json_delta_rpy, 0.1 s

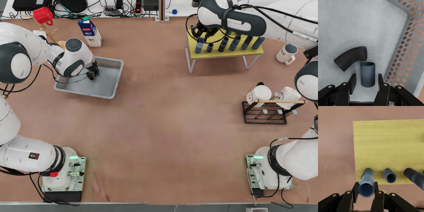R 573 -187 265, 1 0 -100, 8 -100 0, 34. L 546 422 24, 24 5 -97, 95 19 24, 47. Camera -91 18 1046, 36 1 -93, 0 -100 -1

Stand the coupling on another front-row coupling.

{"right": {"position": {"x": -0.3, "y": -0.3, "z": 0.0}, "grip": 0.00}, "left": {"position": {"x": 0.0, "y": 0.0, "z": 0.5}, "grip": 0.52}}
